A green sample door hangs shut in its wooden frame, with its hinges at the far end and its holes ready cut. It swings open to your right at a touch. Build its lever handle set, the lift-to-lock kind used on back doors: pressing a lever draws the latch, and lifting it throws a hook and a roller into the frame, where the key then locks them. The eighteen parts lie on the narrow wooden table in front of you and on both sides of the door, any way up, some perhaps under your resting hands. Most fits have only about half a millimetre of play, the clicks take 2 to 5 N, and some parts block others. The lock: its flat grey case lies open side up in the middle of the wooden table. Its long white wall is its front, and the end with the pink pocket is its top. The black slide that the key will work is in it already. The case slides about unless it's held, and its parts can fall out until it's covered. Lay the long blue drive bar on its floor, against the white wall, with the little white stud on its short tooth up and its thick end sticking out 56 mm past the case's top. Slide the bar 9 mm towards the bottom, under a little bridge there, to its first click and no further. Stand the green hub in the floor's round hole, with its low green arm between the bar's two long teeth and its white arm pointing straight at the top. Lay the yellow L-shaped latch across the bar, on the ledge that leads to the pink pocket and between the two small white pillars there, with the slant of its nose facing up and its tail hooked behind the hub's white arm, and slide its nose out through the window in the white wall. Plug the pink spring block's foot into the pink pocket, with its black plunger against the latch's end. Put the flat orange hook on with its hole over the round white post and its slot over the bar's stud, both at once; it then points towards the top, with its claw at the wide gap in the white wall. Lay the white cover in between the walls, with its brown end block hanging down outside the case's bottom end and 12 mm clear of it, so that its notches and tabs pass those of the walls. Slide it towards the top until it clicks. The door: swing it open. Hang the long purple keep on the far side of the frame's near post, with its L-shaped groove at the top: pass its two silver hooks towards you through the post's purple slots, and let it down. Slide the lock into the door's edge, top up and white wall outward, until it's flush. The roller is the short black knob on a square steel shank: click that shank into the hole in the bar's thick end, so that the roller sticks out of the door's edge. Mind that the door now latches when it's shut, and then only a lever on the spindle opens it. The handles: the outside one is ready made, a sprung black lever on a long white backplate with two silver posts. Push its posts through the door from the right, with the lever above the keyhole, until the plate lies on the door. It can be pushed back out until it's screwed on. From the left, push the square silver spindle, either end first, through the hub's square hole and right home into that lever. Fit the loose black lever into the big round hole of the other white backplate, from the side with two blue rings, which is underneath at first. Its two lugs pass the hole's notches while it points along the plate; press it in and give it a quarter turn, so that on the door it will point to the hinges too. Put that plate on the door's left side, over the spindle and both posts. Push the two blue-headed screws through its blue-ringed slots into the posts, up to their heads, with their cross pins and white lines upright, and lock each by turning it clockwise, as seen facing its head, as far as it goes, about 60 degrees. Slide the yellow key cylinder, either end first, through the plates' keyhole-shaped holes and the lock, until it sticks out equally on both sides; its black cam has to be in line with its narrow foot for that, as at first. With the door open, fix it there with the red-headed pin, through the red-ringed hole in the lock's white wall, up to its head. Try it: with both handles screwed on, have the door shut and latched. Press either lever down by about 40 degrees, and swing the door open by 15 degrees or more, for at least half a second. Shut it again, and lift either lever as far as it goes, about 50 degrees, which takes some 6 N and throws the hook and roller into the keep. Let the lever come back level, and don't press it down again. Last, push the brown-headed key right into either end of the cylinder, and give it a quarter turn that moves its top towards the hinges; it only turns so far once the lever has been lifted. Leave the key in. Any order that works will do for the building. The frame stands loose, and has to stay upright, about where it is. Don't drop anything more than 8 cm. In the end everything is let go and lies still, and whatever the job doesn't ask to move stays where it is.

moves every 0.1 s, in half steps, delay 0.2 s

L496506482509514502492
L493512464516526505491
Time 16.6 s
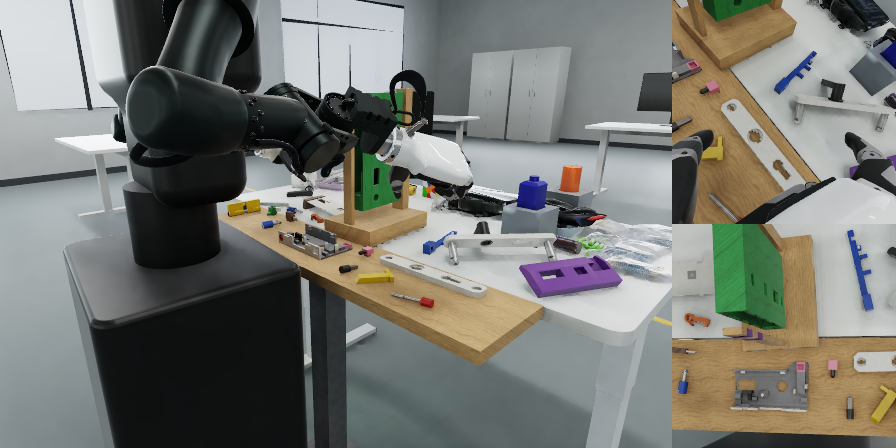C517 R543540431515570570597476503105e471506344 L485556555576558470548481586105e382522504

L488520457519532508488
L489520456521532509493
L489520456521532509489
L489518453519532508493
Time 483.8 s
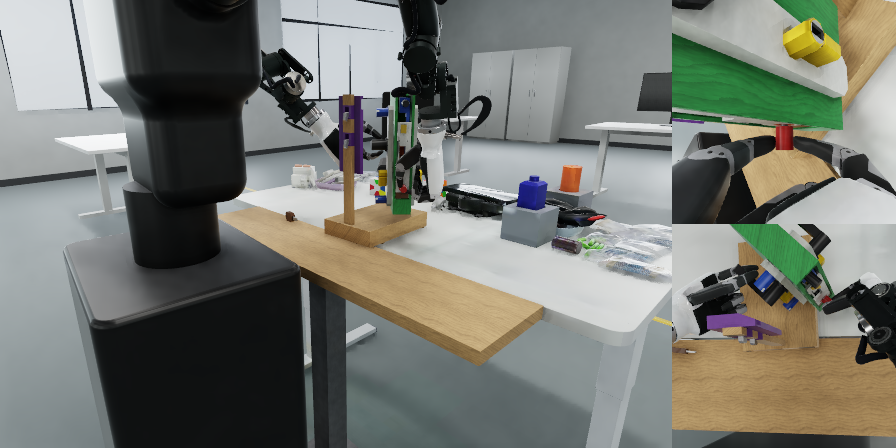C517 R538553483440561552571570500013e529453420 L527532511592501461518587545036e432465542

R498496509
R500500500500500500492
hold
hold
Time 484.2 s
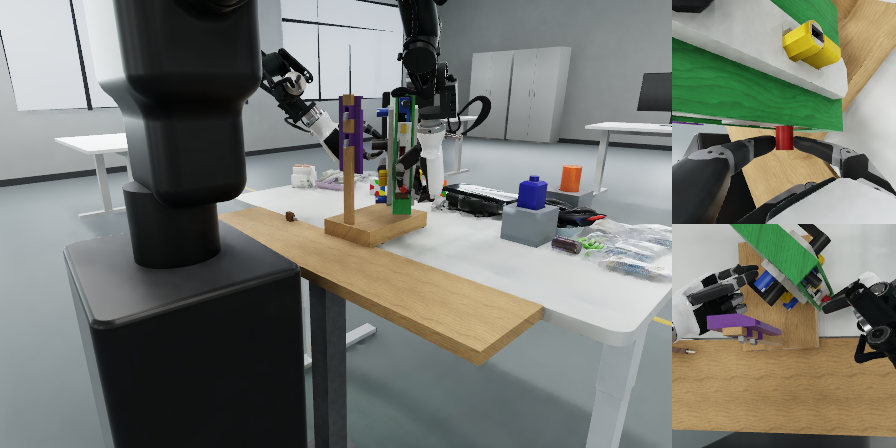C517 R538553483440561552571570500013e529453421 L527532511592501461518587545036e432465542

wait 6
R500500500500500500514
R500500500500500500510
R500500500500500500507
hold
hold
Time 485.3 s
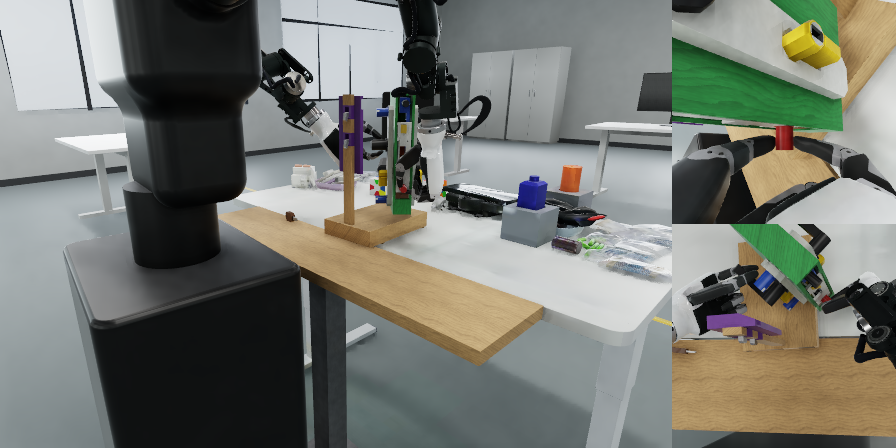C517 R538553483440561552571570500014e529453421 L527532511592501461518587545036e432465542

hold
R501498498500500500510
R502496497500500500510
R502498497500500500507
R502500497500500500505
hold
R502502497
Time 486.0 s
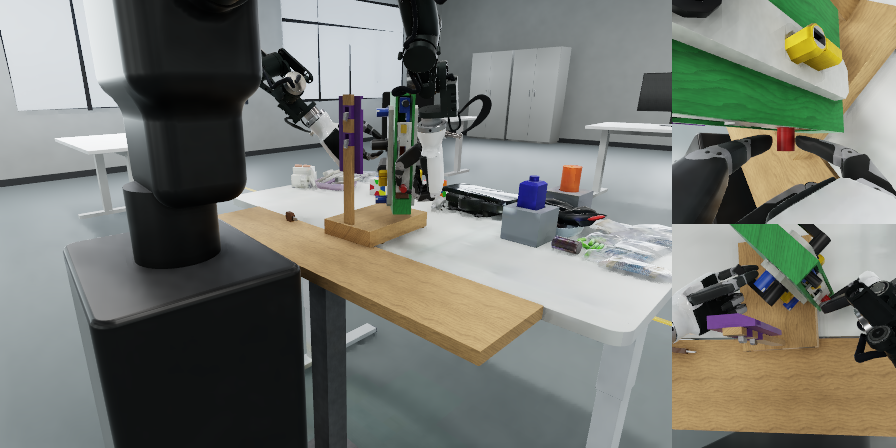C517 R538552483440561552571570500019e529452420 L527532511592501461518587545036e433465542

R502502497
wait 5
R507494495 L505504507
R511488489 L509508512501500498500
R521478483 L509514512500500497500
R525474479 L505520509497500500500
R531476461 L501524506493500502500
R532480444 L497526500491500505500
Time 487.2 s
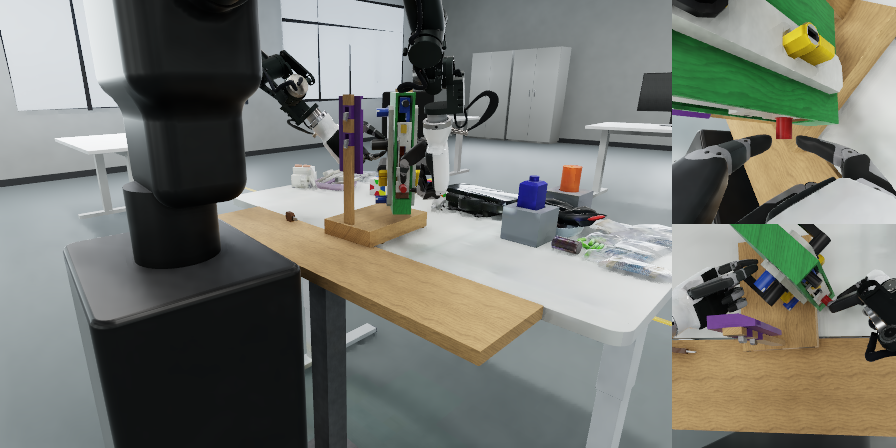C517 R541550481440561551571570500020e530451418 L529533513592500461519587545036e433466542

R529484447 L494526498492502507500
R526486447e505478471 L494526495493502505500
R524490440e505478468 L492530494491500505500
R524488440 L491532493491500508500
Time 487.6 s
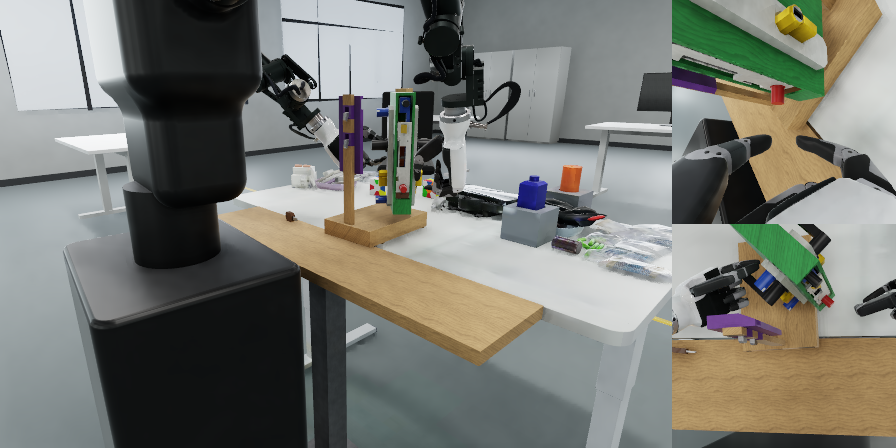C517 R546547470440561551571570500020e531447411 L529536513592499460518590540036e433468542

R527488437 L490534490491502508500
R528490435 L493532487491502508500
R527490437 L490534487491502508500
R514494466 L488534486489504507500
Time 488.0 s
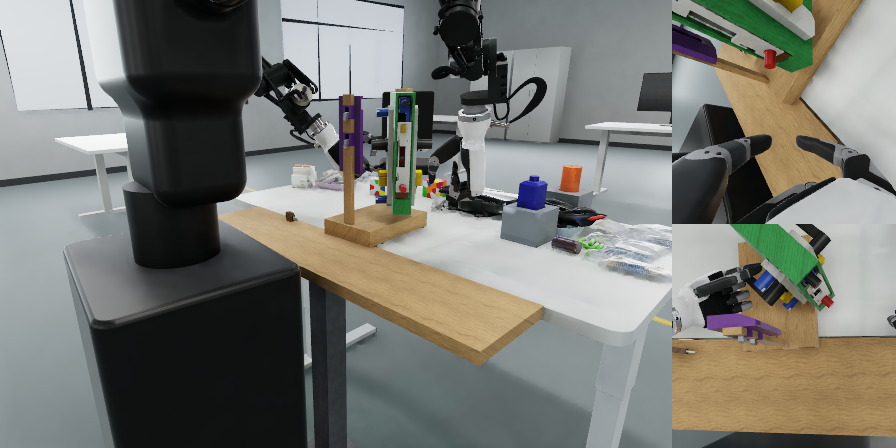C517 R551546457440561551571570500020e533444404 L529540512592499460516592535036e434470541

R505496491 L487534484489504507500
R498498503 L480530490492508507500
R499498504 L476526499495512506500
R499498504 L472522506497516508500
